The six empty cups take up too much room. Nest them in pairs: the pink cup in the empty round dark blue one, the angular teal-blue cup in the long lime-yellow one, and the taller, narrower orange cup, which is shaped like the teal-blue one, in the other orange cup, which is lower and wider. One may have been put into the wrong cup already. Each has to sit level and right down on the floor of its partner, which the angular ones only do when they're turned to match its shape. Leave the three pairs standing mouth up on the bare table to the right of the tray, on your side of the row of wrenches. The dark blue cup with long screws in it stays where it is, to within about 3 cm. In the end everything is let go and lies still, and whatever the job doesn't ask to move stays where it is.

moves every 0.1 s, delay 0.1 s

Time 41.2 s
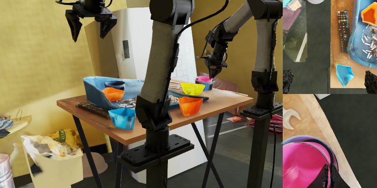C515 R587575590489593534599507513010 L457515466474589537578497563094

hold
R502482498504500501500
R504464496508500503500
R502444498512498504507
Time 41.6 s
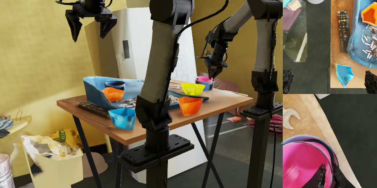C515 R587574590489593535599507513013 L457515466474589537578497563094

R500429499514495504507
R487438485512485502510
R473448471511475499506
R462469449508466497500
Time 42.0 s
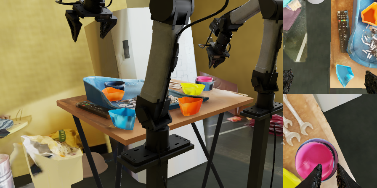C515 R585557588482586547597508522025 L457515466474589537578497563094

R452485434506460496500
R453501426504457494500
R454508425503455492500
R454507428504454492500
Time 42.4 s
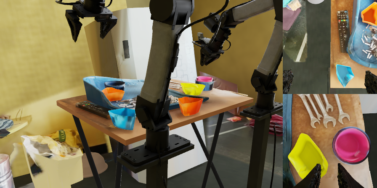C515 R570555570468585542582502557025 L457515466474589537578497563094

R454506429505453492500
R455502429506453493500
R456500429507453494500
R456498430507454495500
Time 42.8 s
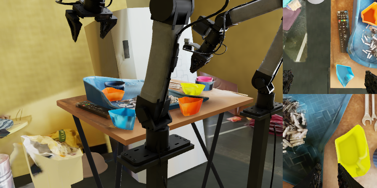C515 R551558545457587525540493592025 L457515466474589537578497563094

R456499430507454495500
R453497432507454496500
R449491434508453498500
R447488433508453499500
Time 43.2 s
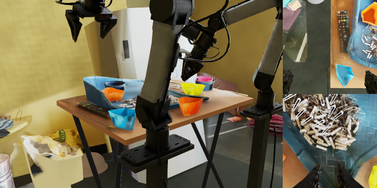C515 R539561525456589510497488599025 L457515466474589537578497563094

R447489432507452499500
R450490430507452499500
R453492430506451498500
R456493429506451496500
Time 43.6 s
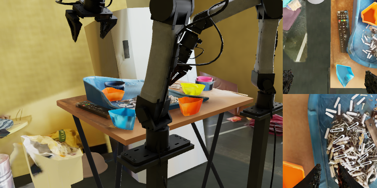C515 R521561504458591495452482586025 L457515466474589537578497563094

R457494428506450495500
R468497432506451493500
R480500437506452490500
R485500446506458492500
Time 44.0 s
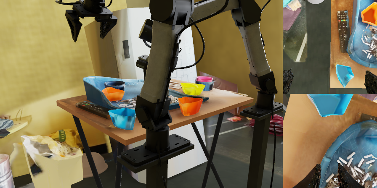C515 R502561482466592483418479553025 L457515466474589537578497563094

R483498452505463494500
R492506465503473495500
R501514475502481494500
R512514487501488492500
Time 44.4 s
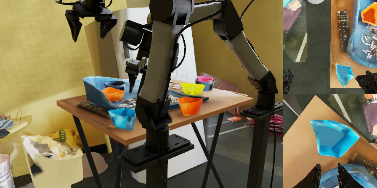C515 R492563468473594478405478521025 L457515466474589537578497563094

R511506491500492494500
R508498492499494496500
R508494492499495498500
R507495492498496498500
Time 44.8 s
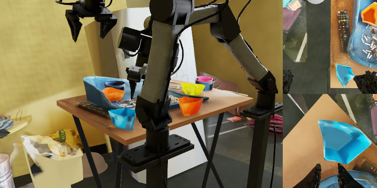C515 R493566467477595478403481518025 L457515466474589537578497563094

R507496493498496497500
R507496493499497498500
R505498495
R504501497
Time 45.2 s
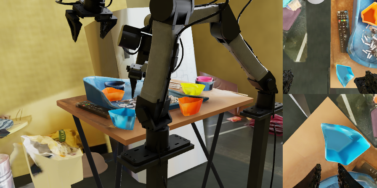C515 R494565466479595477403482515025 L457515466474589537578497563094

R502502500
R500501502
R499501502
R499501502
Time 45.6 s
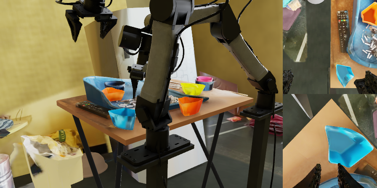C515 R495565465480595476402483514025 L457515466474589537578497563094

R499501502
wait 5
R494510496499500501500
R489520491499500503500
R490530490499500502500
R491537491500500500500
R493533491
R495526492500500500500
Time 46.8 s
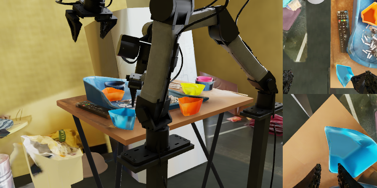C515 R493573465481595477402484514025 L457515466474589537578497563094

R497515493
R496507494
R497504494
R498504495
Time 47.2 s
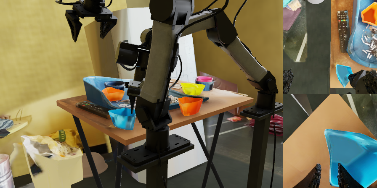C515 R493577464482596477402485513025 L457515466474589537578497563094

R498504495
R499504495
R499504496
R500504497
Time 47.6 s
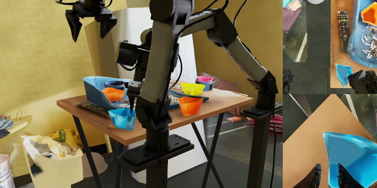C515 R492577463481595476402484513025 L457515466474589537578497563094

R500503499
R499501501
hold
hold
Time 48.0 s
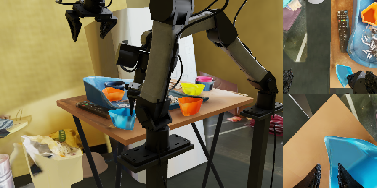C515 R493579462481595476402484514025 L457515466474589537578497563094

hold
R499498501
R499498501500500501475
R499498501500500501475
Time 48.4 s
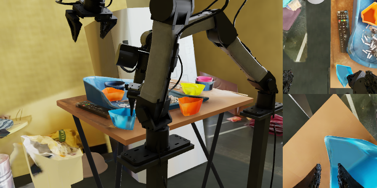C515 R493579462481595476402484514009 L457515466474589537578497563094

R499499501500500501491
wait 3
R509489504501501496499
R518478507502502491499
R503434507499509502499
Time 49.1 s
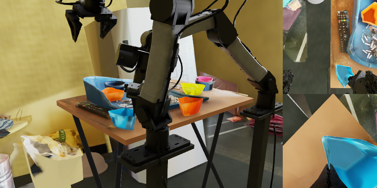C515 R493578462482595476402484514002 L457515466474589537578497563094

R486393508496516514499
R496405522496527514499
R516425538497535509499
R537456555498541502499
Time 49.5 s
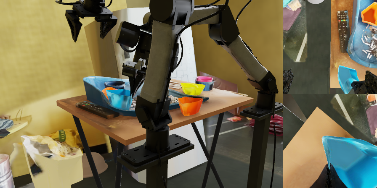C515 R492560464473594477406480528002 L457515466474589537578497563094

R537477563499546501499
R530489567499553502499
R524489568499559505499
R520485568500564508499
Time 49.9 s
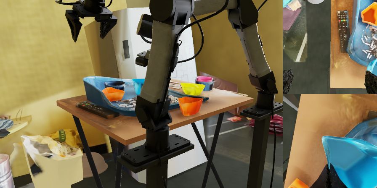C515 R508558482474596491427486567002 L457515466474589537578497563094

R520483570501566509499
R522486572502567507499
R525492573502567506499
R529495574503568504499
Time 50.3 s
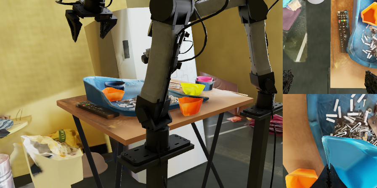C515 R517559502474596509480486597002 L457515466474589537578497563094

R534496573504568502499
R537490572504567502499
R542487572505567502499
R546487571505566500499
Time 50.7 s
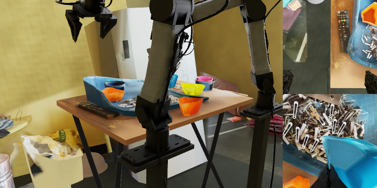C515 R525561524485596523545485588002 L457515466474589537578497563094

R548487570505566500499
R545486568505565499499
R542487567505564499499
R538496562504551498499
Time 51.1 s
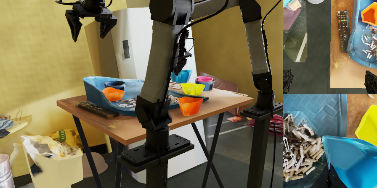C515 R539560549504596527593486533002 L457515466474589537578497563094

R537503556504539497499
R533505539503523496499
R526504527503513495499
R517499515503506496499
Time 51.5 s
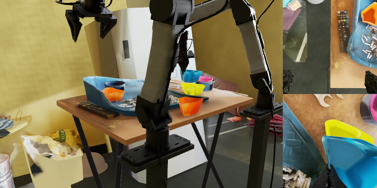C515 R548563563514596524599486501002 L457515466474589537578497563094

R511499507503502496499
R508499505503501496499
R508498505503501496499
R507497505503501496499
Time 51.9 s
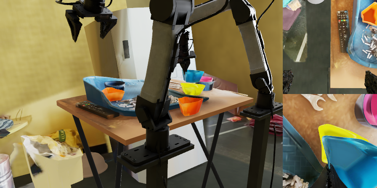C515 R550564564515596524599485499002 L457515466474589537578497563094

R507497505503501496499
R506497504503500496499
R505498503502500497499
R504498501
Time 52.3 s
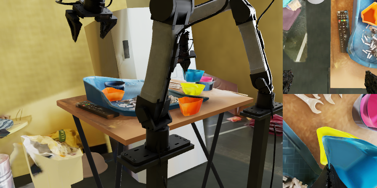C515 R550563565516595526599484498002 L457515466474589537578497563094

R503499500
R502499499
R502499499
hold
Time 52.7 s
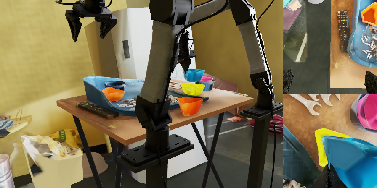C515 R551563566518595527598482498002 L457515466474589537578497563094

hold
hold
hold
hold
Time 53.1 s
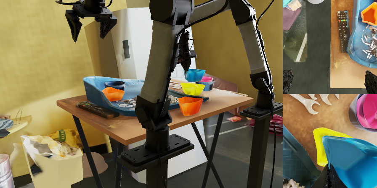C515 R552563566519595526598481498002 L457515466474589537578497563094

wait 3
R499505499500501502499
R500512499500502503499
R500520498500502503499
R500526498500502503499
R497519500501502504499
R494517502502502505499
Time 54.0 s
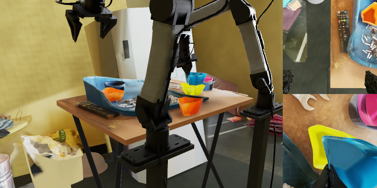C515 R553568565520595525598480498002 L457515466474589537578497563094

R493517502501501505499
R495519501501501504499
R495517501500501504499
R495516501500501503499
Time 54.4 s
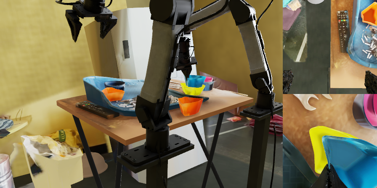C515 R553571565519595526598482497002 L457515466474589537578497563094

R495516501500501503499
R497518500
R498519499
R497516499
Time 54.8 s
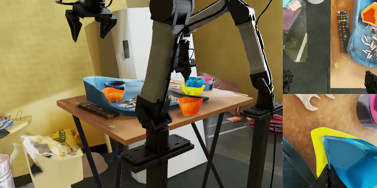C515 R552574565518595527598482497002 L457515466474589537578497563094

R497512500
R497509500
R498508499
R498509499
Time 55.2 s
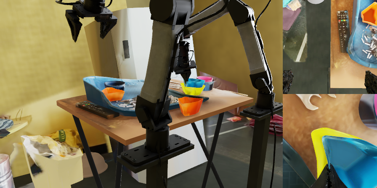C515 R552575566518595527598482497002 L457515466474589537578497563094

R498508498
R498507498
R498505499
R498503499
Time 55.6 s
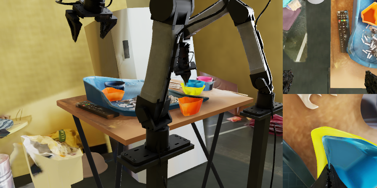C515 R552577565517595527599484496002 L457515466474589537578497563094

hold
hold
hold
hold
